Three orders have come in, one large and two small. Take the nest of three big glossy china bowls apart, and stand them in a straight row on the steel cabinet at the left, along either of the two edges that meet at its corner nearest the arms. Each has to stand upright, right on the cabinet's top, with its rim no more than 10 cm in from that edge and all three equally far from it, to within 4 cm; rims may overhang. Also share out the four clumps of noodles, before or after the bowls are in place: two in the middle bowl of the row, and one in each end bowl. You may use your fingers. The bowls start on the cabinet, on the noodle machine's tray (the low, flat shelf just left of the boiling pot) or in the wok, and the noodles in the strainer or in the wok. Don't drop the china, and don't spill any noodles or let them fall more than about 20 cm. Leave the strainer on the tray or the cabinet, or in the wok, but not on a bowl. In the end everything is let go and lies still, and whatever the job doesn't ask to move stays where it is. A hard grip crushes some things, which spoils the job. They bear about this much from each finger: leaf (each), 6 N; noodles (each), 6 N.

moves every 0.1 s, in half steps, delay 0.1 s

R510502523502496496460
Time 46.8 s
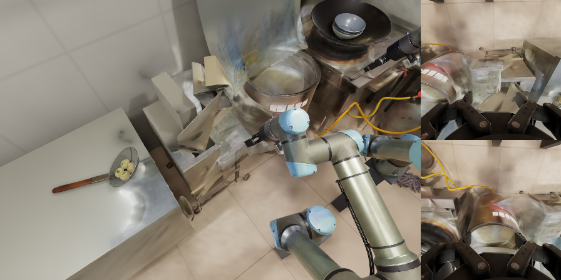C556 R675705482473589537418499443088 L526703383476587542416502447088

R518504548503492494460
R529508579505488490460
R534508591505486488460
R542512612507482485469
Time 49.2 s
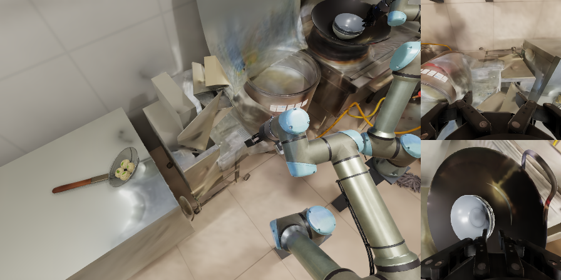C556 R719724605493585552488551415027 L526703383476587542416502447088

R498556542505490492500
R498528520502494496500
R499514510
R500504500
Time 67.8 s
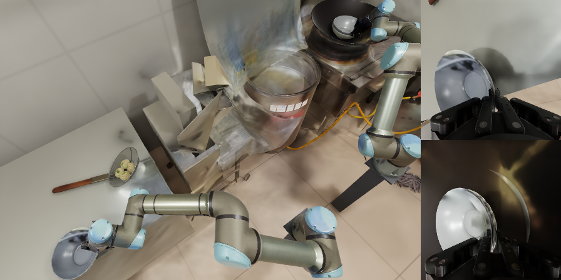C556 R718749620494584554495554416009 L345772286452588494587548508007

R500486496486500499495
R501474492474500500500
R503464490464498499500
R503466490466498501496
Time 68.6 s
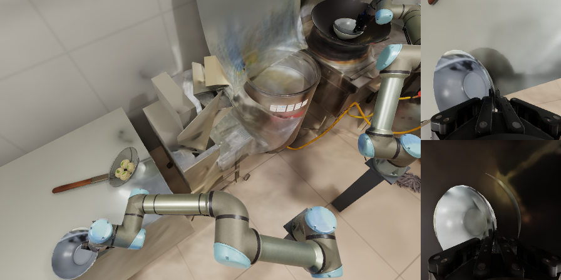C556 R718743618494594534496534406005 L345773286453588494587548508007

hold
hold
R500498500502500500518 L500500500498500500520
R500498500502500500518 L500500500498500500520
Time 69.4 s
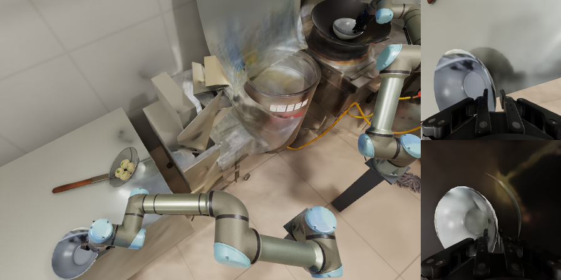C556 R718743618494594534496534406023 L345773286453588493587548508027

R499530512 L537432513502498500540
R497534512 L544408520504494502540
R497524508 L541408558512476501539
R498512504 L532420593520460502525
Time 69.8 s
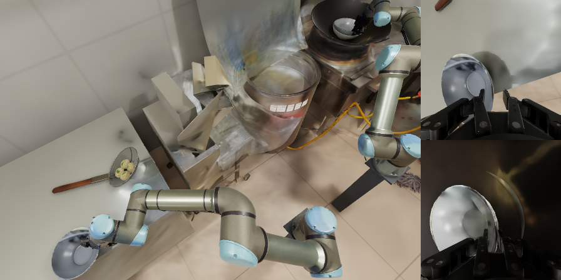C556 R718747620494594534496534406023 L351762289453588493587548512047

R498504500500500500478 L521434626526446500513
R498502500500500500478 L516438630528442501500
R498502500500500500479 L514444634528440501500
R498498500500500500493 L516446636530438501500
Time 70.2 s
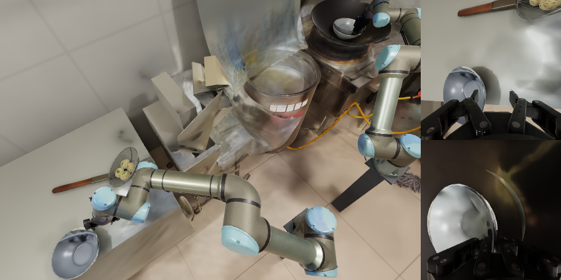C556 R718749620494594534496534406007 L355751310456589492578543546066

R498482498504500496495 L519454638530438501500
R499466494507500495495 L521460639530438501500
R499438488513502493495 L523474639530440501500
R501422484517502492495 L525480641530440501500
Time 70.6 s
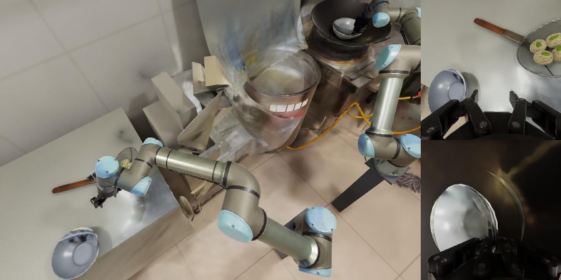C556 R718746619496593536496536407006 L359744335458591493553531579066

R501412472515502491495 L527488641530440501500
R501410464513500493495 L529492641528438501500
R500412452506500497495 L531498639528438499500
R499416444 L531500641528440499500
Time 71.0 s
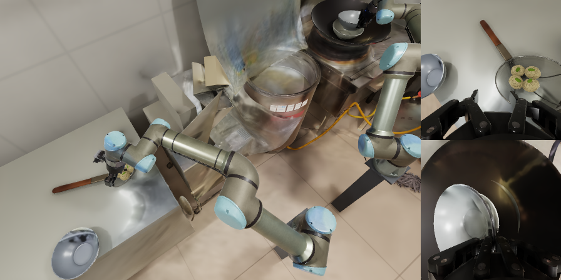C556 R718731614500590543497543410006 L364741360461592494519515597066

R501430450 L529506639528442499500
R502448460 L530512637528442501500
R502472480 L515544596518456496500
R503486490 L500574560511472493500
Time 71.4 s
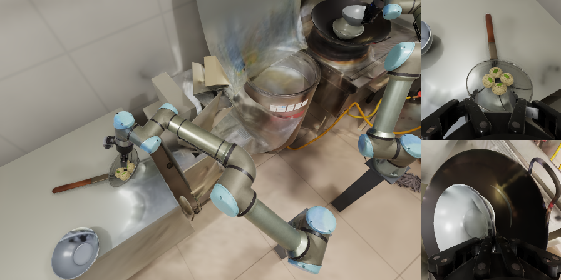C556 R718721606501590544498544410006 L369743385463593496483497599066

R502494498 L488580519501490490500
R502496498 L489566507499496494500
L494534499
L496516496
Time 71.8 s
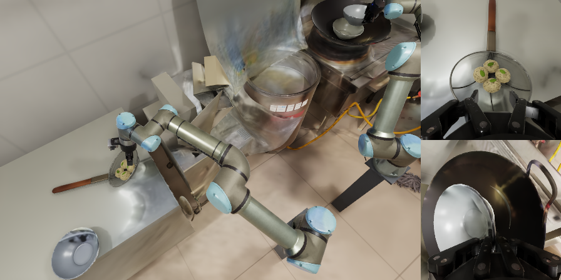C556 R718720605501590544498544410006 L368755390468595495475496597066

L498502496
L498500496
hold
hold
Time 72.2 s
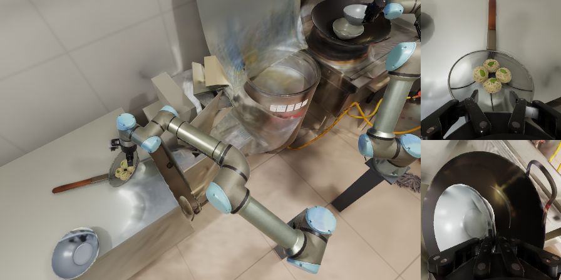C556 R718719605501590544498544410006 L368756390468595495475497597066

hold
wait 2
L494514497500500498500
L486528497
L478550496502500496500
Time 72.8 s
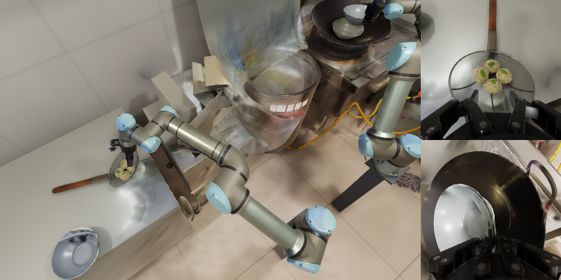C556 R718719605501590544498544410006 L367757389468595495475497597066

L474558496
L474562496502500496500
L478558496
L486548497
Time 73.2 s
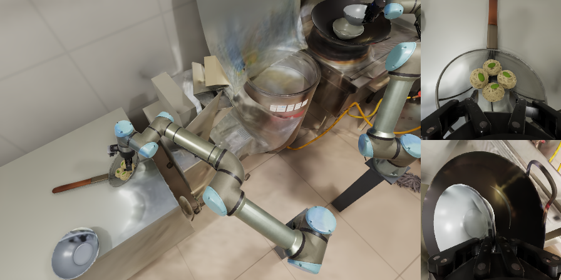C556 R718719605501590544498544410006 L362767388470595496475496597066

L490540499
L494532499
L494526501
L496514500
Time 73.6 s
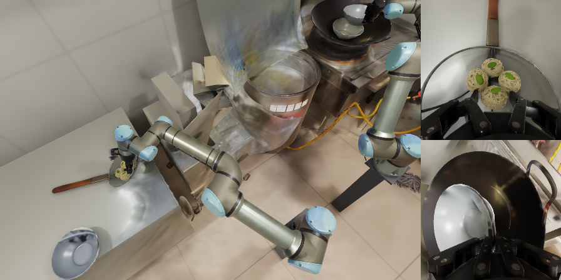C556 R718719605501590544498544410006 L361774388470595496475496597066

L498504500
hold
hold
L500494502
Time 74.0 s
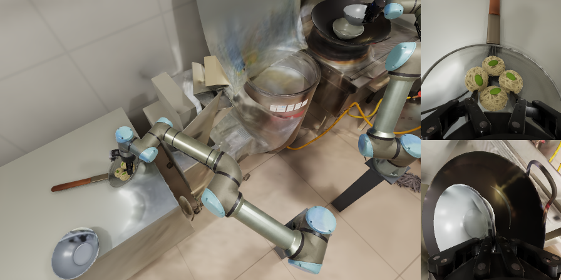C556 R718719605501590544498544410006 L360776388471595496475497597066

L500494502
L500494502
L500496502
hold
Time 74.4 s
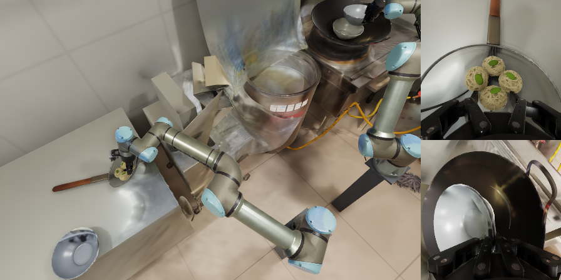C556 R718719605501590544498544410006 L360775388470595496475496597066

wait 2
L500502498
L500504498
L500504498500500498488
L498502498500500498488
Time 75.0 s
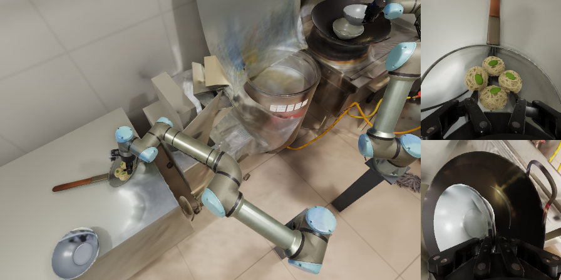C556 R718719605501590544498544410006 L360775388470595496475496597066

L498504498500500498488
L500512496
L500512498
L500506498
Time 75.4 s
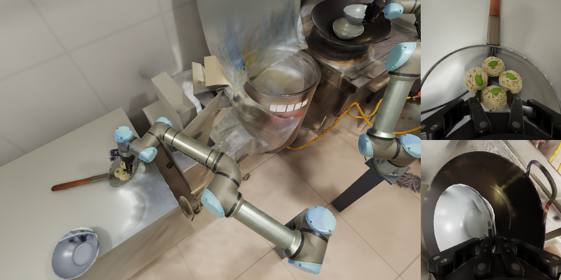C556 R718719605501590544498544410006 L360775388471596496475496597054

L504480500500500502500
L510470501
L516432501501500506500
L519406508503502508500
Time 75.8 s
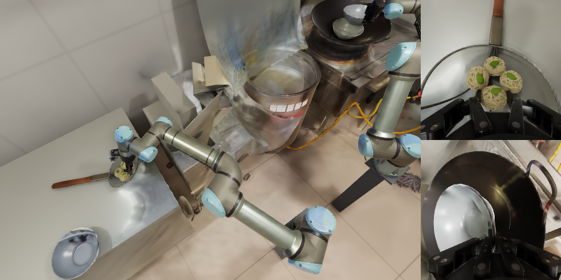C556 R718719605501590544498544410006 L361772387471595496475496597054

L520408506503502508500
L515422507501500506500
L508458503
L506478503
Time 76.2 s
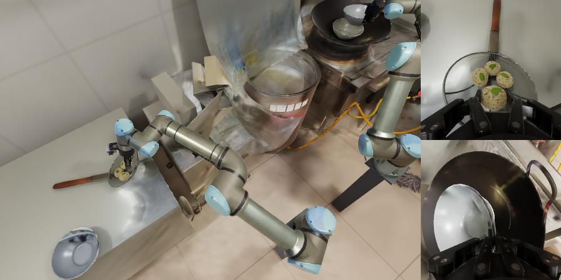C556 R718719605501590544498544410006 L364757388467594497475494597054

L500494502
L500496502
L500494504
hold
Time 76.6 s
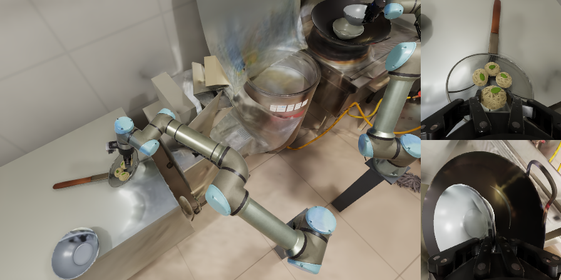C556 R718719605501590544498544410006 L364757388466594497475494597054

hold
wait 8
L490494481500502502500
L479488464499502506500
L462476430497504510500
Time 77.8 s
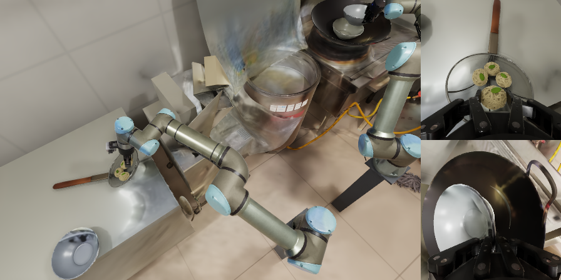C556 R718719605501590544498544410006 L364757387466594497476494597054

L452464411497502512500
L446462391495504514500
L446468387497504514500
L453484377495504514500
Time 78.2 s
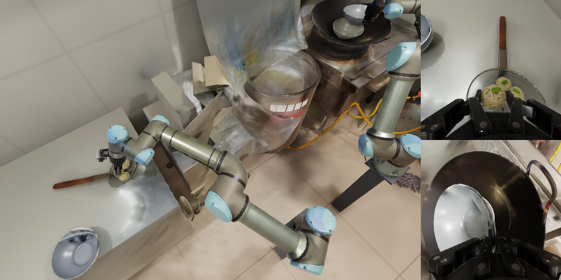C556 R718719605501590544498544410006 L355752372459591496478495597054

L454480371497504516500
L458488366495504516500
L460492362495504516500
L462496362495504516500
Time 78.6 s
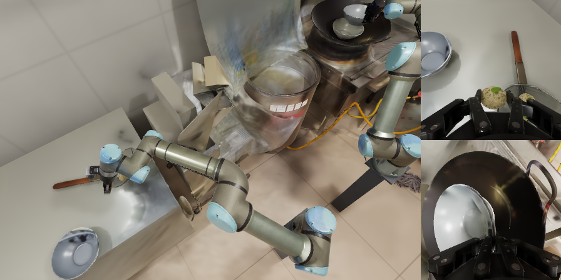C556 R718719605501590544498544410006 L347751349451587494481496598054

L463496360496504518500
L463496360496506518500
L463498360497504516500
L463498360495504516500
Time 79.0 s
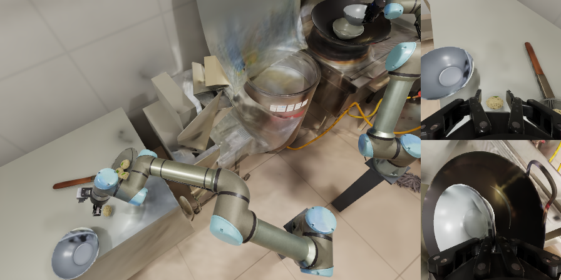C556 R718719605501590544498544410006 L340751325442582494485497599054

L462502362495504516500
L462504362495506516500
L462508362495506514500
L461522378495504514500
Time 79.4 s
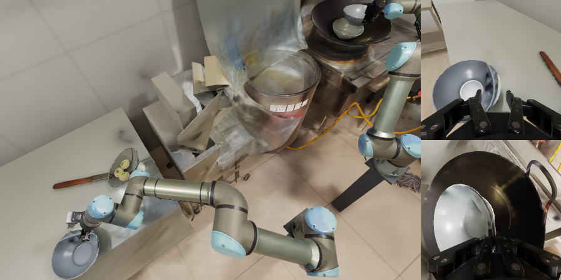C556 R718719605501590544498544410006 L333752297434575493488499599054

L460540394497502512500
L462566432497502508500
L464578459
L469588485
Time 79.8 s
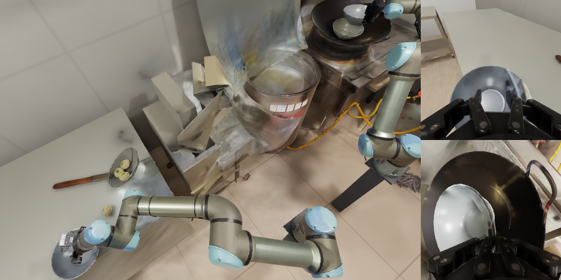C556 R718719605501590544498544410006 L326762283430571493490501600054

L471584489
L480570494
L486554495
L494526495
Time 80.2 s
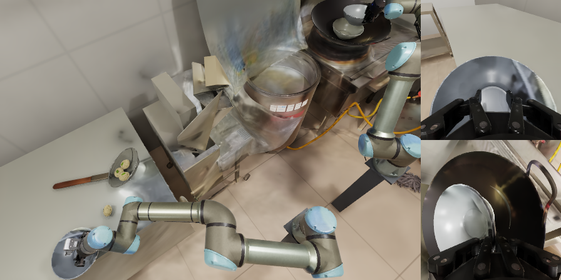C556 R718719605501590544498544410006 L322774282430571493490501600054

L496510496
L500500496500500500509
L500500496500500500509
L500500496500500500509
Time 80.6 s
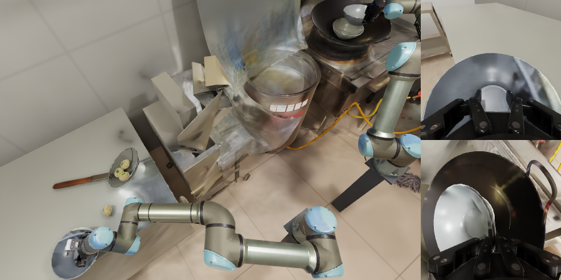C556 R718719605501590544498544410006 L321776282430571493490501600058

hold
L512482499
L524466502
L544430504
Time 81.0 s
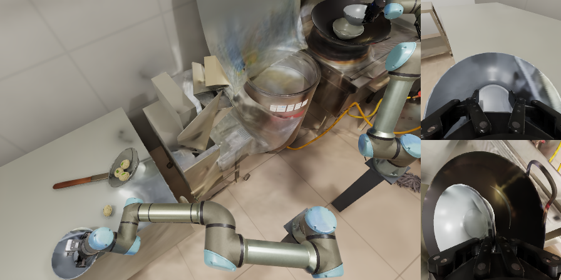C556 R718719605501590544498544410006 L322775282430571493490501600063

L552404507
L549410509
L537426507
L520460506
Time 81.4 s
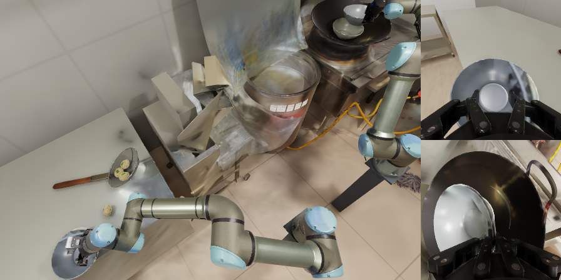C556 R718719605501590544498544410006 L331762283430571493490501599063

L508478505
L500492502
L500494502
L500496502
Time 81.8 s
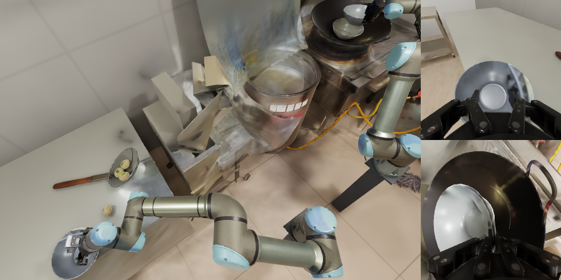C556 R718719605501590544498544410006 L333759283430571493490501599063

L500496502
L500496502
L500496502
hold
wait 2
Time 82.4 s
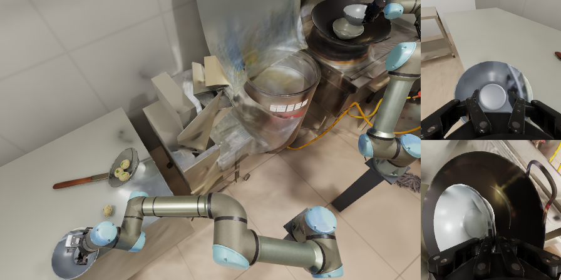C556 R718719605501590544498544410006 L333758283430571493490501600063

hold
L504498518500498496506
L511494537503498492506
L521490574503498484506
L525484595504498482500
L530490615502496478500
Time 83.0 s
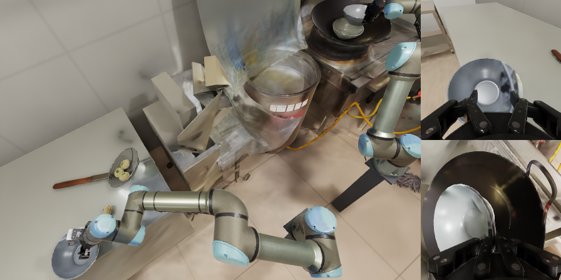C556 R718719605501590544498544410006 L336757294436576493489500599069

L530496615502496478500
L532510613502496476500
L530518609504496476500
L529530605504496478500
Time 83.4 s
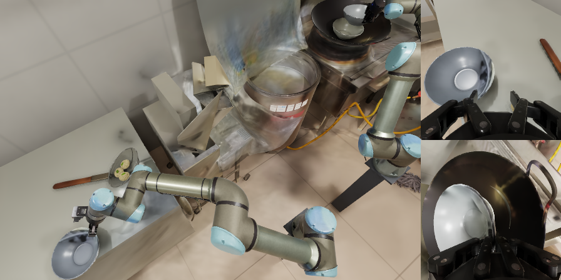C556 R718719605501590544498544410006 L340757312446584493487500599069

L527544603502496478500
L523540582502496482500
L516532564501498486500
L509520531501498492500
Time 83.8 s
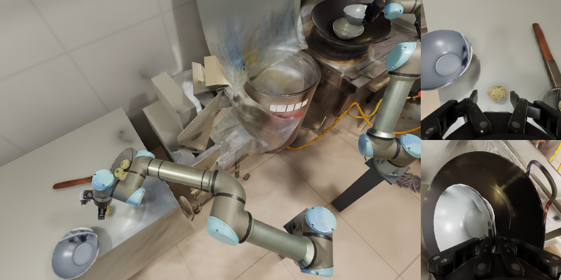C556 R718719605501590544498544410006 L345762329456590493484500599069

L505514514
L500508500
L500508500
L500508500
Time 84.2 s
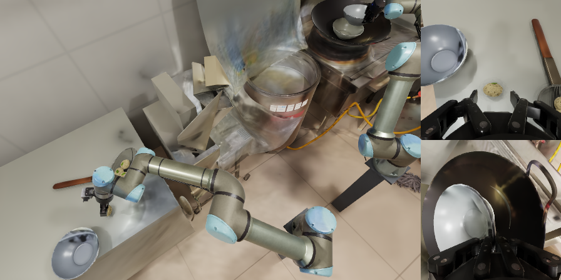C556 R718719605501590544498544410006 L346763332458591493483500599069

L500508500
L500508500
L500506500
hold
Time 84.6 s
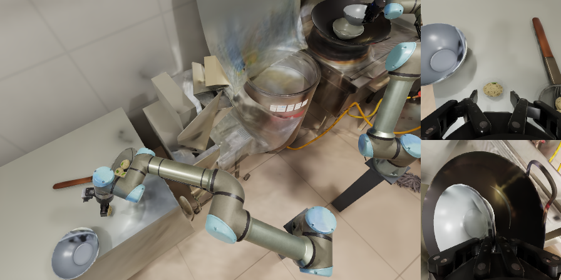C556 R718719605501590544498544410006 L346764332459591493483500599069

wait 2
L494518499
L488536497
L480564496
L476572494
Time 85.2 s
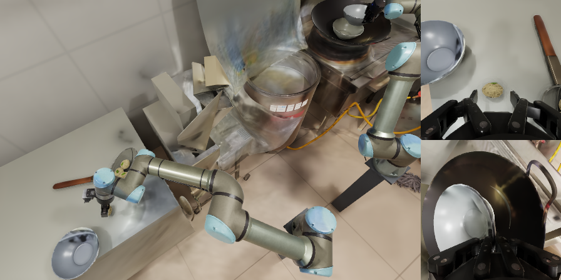C556 R718719605501590544498544410006 L344769332459591493483500599069

L476568494
L480554494
L484538495
L488532495
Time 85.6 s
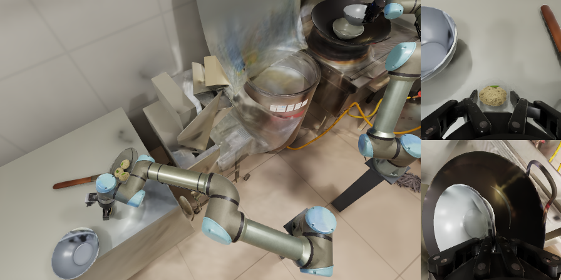C556 R718719605501590544498544410006 L341779331459591493483500599069

L492516495
L496506496
L498498496
hold
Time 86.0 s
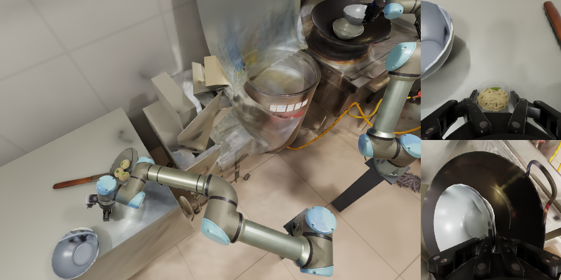C556 R718719605501590544498544410006 L340782331459591493483500599069

hold
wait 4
L500500500500500500484
L500500498500500500484
L500500498500500500485
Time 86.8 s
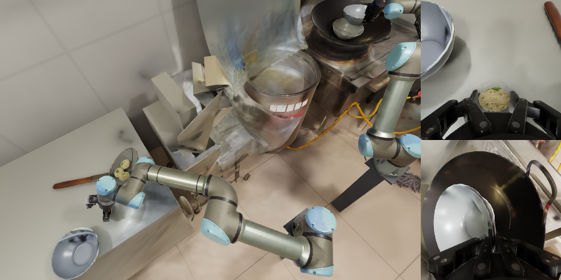C556 R718719605501590544498544410006 L340782331459591493483500599061

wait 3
L504486500
L510470501
L520442504
L524424506
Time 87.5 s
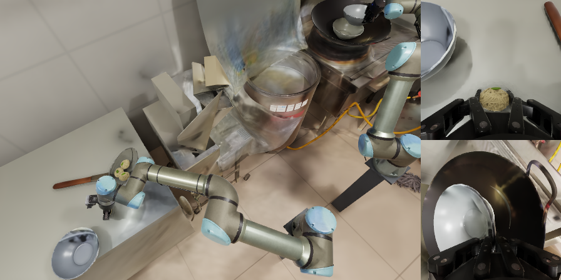C556 R718719605501590544498544410006 L341780330459591493483501599054

L523426508
L517440508
L510466505
L504482504
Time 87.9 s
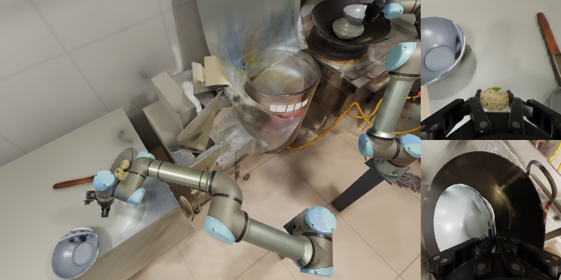C556 R718719605501590544498544410006 L344769331459591493483500599054

L502494504
L502494504
L502494504
L500492504
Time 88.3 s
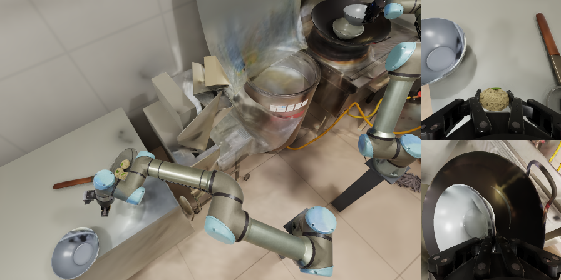C556 R718719605501590544498544410006 L345769331459591493483501599054

L500494502
L500496502
hold
hold
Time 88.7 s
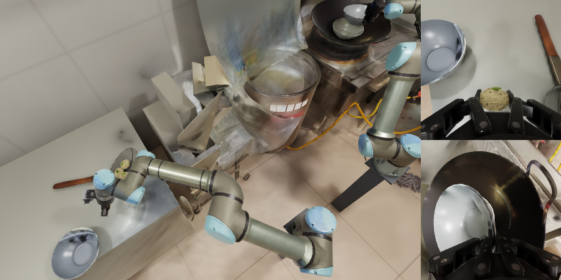C556 R718719605501590544498544410006 L345768331459591493483500599054

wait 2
L493488485500502504500
L486474473499502508500
L475452447499502514500
L468442433498502518500
L464448412498504520500
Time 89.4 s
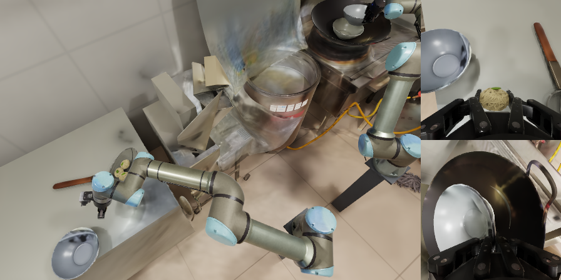C556 R718719605501590544498544410006 L342763326454588493485500599054

L463458402496504522500
L464482390496504522500
L464492386496504524500
L467502382498504522500
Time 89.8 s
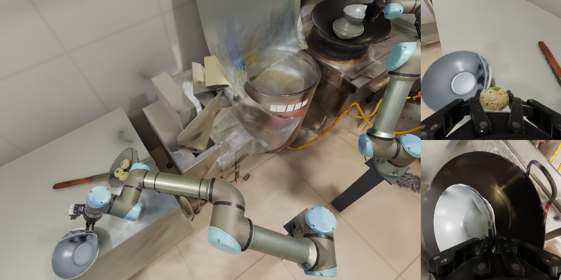C556 R718719605501590544498544410006 L335756309442581492487500599054

L467504382498502522500
L464522394498502518500
L463542404497502516500
L462562436499502510500
